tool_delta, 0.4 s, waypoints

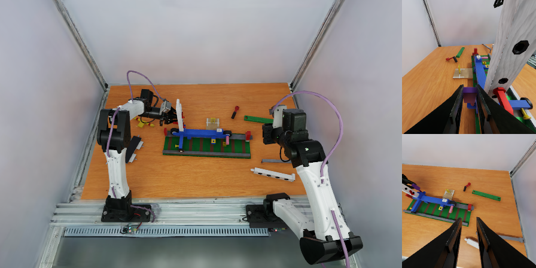R 257 667 436, -12 65 75, 99 1 15, 24. L -105 825 600, 98 21 -4, -5 5 -100, 21. Camera 944, 0 85 52, 100 0 0

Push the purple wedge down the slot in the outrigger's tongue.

R500500500500500500501 L498501501500501498488
